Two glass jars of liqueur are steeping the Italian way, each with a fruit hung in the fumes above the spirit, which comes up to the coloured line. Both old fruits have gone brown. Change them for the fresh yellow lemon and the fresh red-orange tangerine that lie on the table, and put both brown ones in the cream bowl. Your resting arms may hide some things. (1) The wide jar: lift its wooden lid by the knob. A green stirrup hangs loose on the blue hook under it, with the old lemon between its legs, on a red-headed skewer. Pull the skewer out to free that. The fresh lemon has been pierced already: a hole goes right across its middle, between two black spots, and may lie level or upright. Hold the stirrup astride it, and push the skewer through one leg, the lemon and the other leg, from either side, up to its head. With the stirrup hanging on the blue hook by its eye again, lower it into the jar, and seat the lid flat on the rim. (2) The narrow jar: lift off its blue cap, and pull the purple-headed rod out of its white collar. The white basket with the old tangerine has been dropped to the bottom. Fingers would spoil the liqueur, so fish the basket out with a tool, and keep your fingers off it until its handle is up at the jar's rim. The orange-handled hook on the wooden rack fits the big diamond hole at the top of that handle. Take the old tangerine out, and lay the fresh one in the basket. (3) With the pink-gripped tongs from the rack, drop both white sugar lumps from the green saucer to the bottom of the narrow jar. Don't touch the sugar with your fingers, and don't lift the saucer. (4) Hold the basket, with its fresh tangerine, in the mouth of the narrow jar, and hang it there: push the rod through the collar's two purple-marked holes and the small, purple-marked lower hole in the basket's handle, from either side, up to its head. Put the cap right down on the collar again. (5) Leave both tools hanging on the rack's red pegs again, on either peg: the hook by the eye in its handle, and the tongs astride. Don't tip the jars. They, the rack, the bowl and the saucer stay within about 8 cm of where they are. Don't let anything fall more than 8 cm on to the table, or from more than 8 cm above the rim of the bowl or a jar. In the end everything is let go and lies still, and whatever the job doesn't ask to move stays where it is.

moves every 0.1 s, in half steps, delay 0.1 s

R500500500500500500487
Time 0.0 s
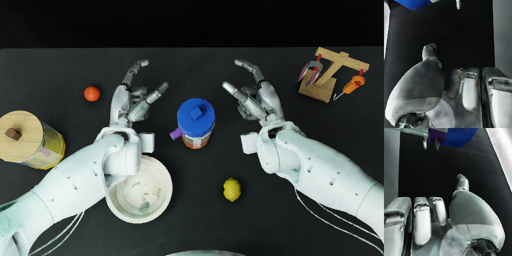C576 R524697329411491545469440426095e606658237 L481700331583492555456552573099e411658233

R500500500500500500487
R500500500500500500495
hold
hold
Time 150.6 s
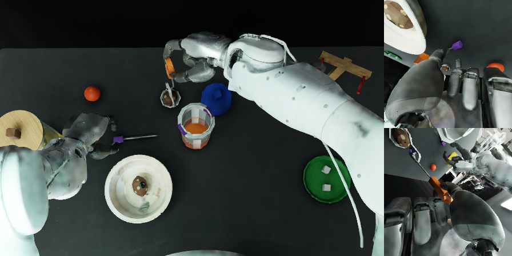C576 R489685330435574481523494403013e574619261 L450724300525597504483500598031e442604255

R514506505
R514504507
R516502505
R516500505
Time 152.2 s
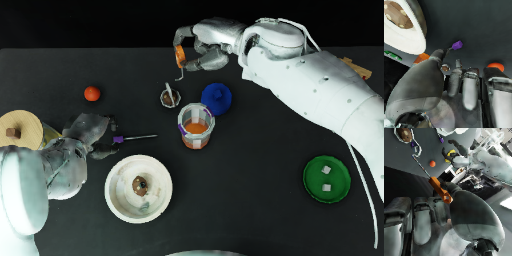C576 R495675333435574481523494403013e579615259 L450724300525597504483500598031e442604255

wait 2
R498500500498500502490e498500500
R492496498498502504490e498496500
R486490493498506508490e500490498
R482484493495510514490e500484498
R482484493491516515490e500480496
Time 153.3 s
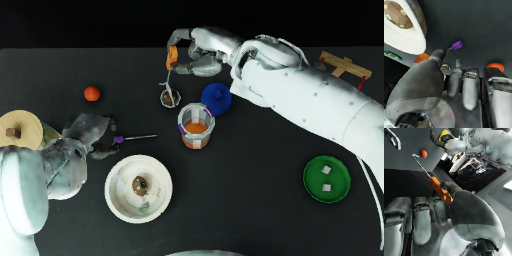C576 R491672330421559488505486401013e579608258 L450724300525597504483500598031e442604255

R524510500481540511490e499466490
R538520500480542507490e501468490
R552530499478546503490e501468488
R566534496478548501490e501468488
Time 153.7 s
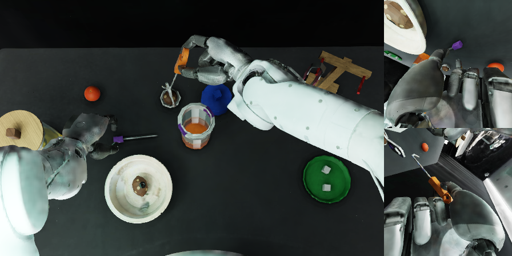C576 R496674330415553502481473406013e579603256 L450724300525597504483500598031e442604255

R577540491478548497490e501470486
R583542487478548495490e501472488
R585542481480546493490e499474488
R584540477483542491490e499476488
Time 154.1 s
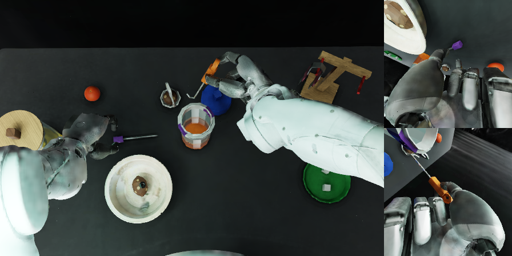C576 R514684327422558525445458427013e579596253 L450724300525597504483500598031e442604255

R576534477483536489490e501480490
R566526478487530491490e501484490
R551518481490522493490e500488494
R529510488494512496490e500492496
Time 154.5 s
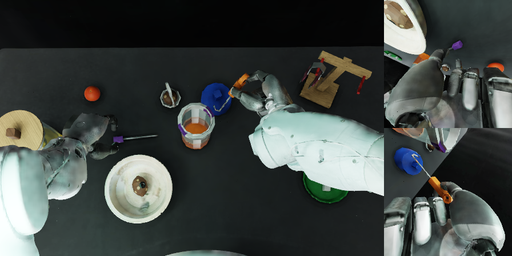C576 R529691322434566536427455448013e579592251 L450724300525597504483500598031e442604255

R510504497e500498498
hold
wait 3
R506502502e500500500
R516508503498508500490e496500502
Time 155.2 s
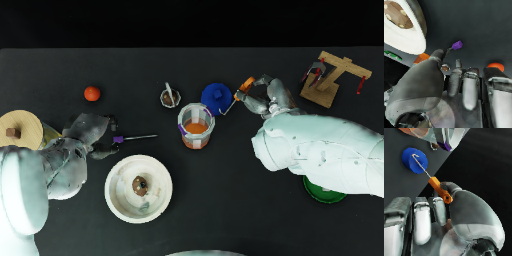C576 R531692321436568537424455452013e579591251 L450724300525597504483500598031e442604255

R530514502496516498490e490500503
R544520503494522496490e486500503
R556524504494526496490e482500505
R566528504494530496490e478500505
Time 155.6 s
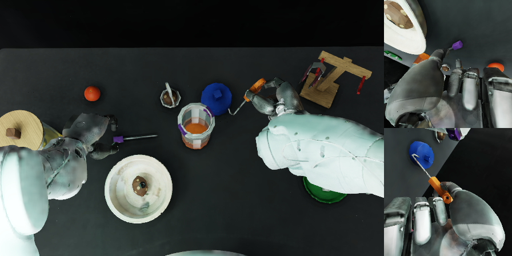C576 R539695321443570543418455464013e577591251 L450724300525597504483500598031e442604255

R576526503494536494490e476500506
R584524499495540492490e474500504
R590520496495540490490e472500504
R595514492497542488490e470500504
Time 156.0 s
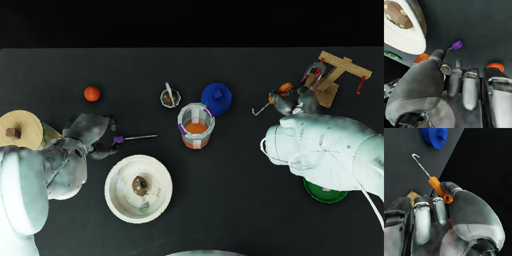C576 R557701321461575553409459491012e572591253 L450724300525597504483500598031e442604255

R593506490501542488490e470500504
R589502488501540488490e470502504
R585496485503540488490e472502502
R579492485505538488490e474502502
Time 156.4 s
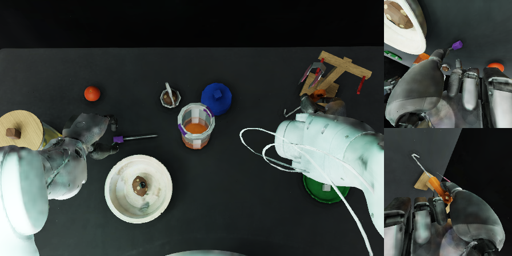C576 R577702319486577562408467521012e566591253 L450724300525597504483500598031e442604255

R569488486503532490490e476502500
R557488486502528492490e480500501
R545488487504522492490e484500501
R533490492504516494490e488502501
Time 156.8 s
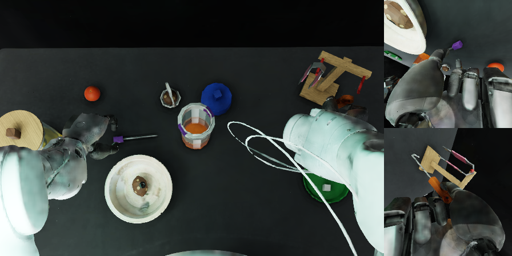C576 R591700315506576565414472542012e561592254 L450724300525597504483500598031e442604255

R518494495502510496490e492500499
R506496498e496500500
hold
hold
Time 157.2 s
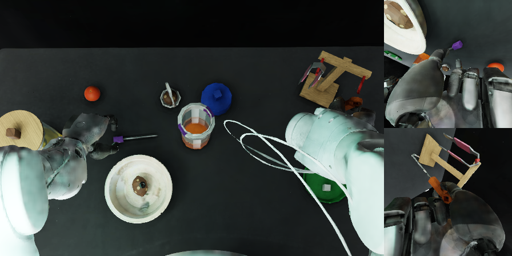C576 R594699314512575565416473546012e559592254 L450724300525597504483500598031e442604255

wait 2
R501500510
R503500518500502500490
R503502512
R504502506
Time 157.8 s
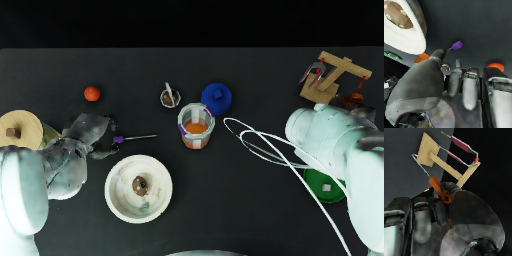C576 R594699316512575565416473547012e560593254 L450724300525597504483500598031e442604255

R504502506
R505500508
R505502508
R503504508
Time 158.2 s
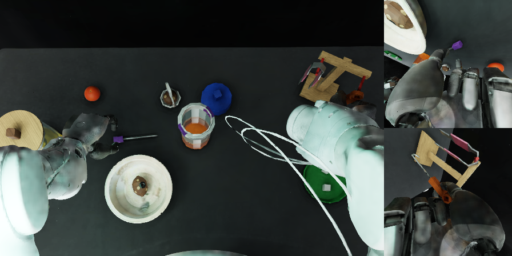C576 R595699318513575565416473547012e560594255 L450724300525597504483500598031e442604255

R504504506
R504504506
R503504508
R505502508
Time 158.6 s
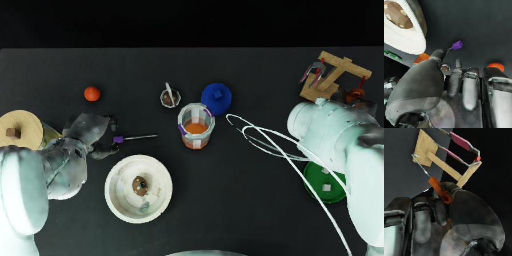C576 R596700320513575565416473547012e560595255 L450724300525597504483500598031e442604255

R506502506
R502502504
R502502504
R504500506
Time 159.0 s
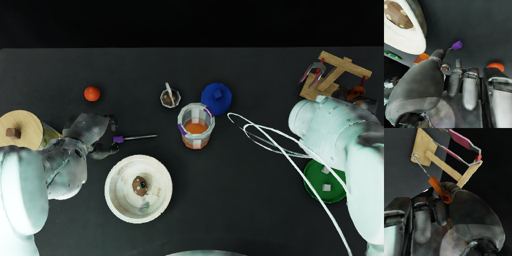C576 R597700321513575565416473547012e561596256 L450724300525597504483500598031e442604255

R504500506
R504502506
R504502504
R504502504
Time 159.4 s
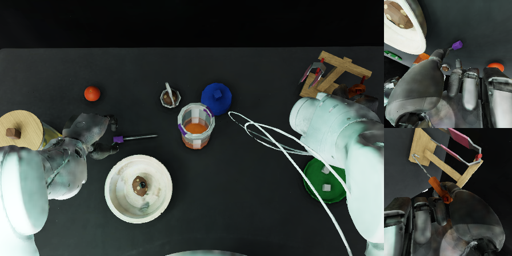C576 R597700322513575565416473547012e561596256 L450724300525597504483500598031e442604255

R504500506
R504500506e492504501
R502502506e490506501
R500504504
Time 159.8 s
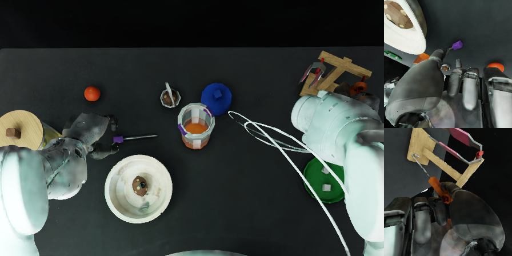C576 R598700324513575565416473547012e560597256 L450724300525597504483500598031e442604255

R502506504
R502504502
hold
hold
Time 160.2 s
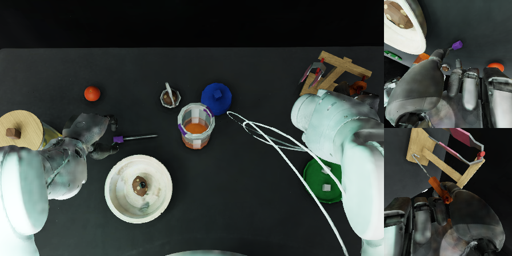C576 R598700324513575565416473547012e560598257 L450724300525597504483500598031e442604255

hold
R500500500500500500532
R500500500500500500532
R500500500500502500522
hold
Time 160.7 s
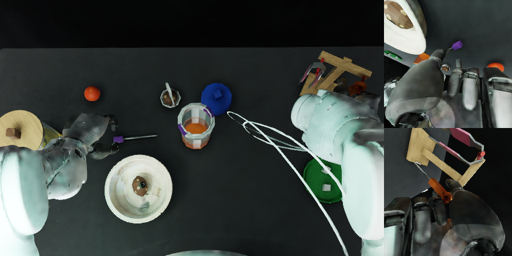C576 R598700324513575565416473547038e560598257 L450724300525597504483500598031e442604255

hold
hold
hold
R495478482
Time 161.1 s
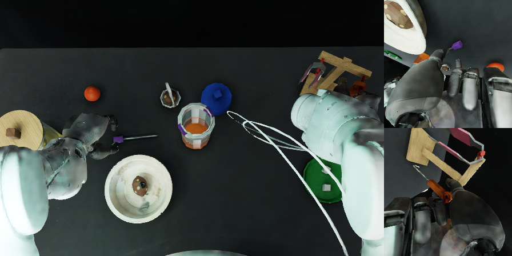C576 R598700324513575565416473548039e560597256 L450724300525597504483500598031e442604255

R492454461
R494434468
R494426476
R497414488
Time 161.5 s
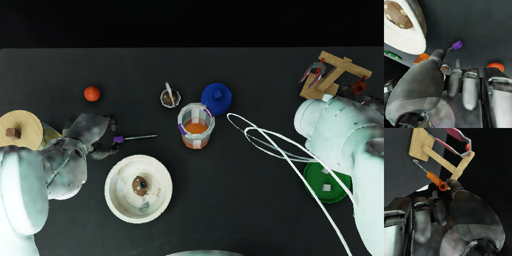C576 R597690318513575565417473548039e559587251 L450724300525597504483500598031e442604255

R500404498
R502400502502500500519
R500400502502500500519
R500444502500498500510
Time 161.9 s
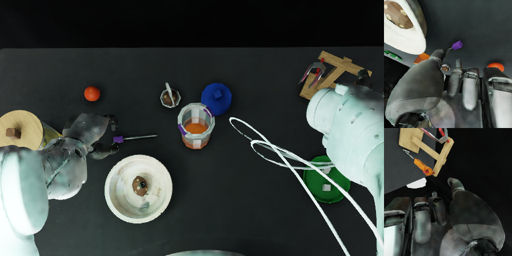C576 R597670317513575565417473548052e557575241 L450724300525597504483500598031e442604255

R500484500
hold
hold
R488516507496496500500e497510510
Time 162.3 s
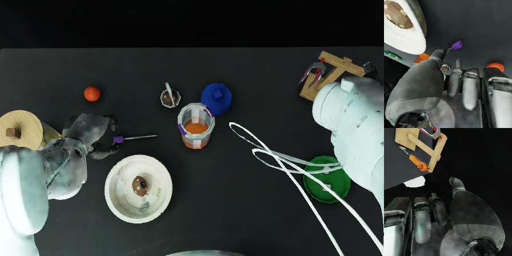C576 R597666317513575565416473547057e556572237 L450724300525597504483500598031e442604255

R457556519486488497500e492532534
R420602525476478495500e486560557
R396634522470472494500e484580567
R391642509470472496500e484588563
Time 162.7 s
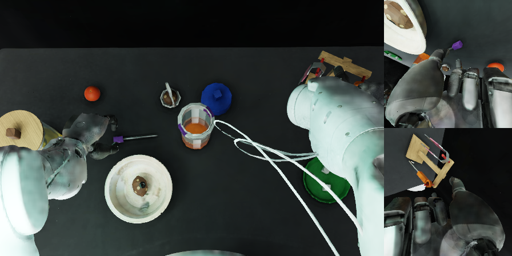C576 R585681321507582556410481540057e555581245 L450724300525597504483500598031e442604255

R406624498476478498500e485580547
R440578494486486501500e490552527
R478530497494496502500e497520510
R496506500
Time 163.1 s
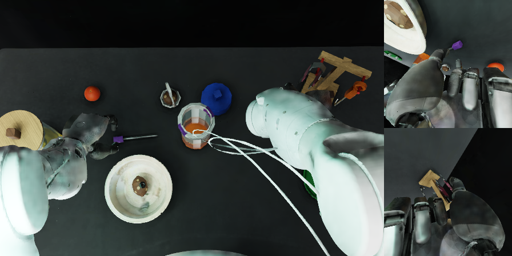C576 R569702321501590544405487530057e552594254 L450724300525597504483500598031e442604255

hold
hold
hold
R502500504
R505502510
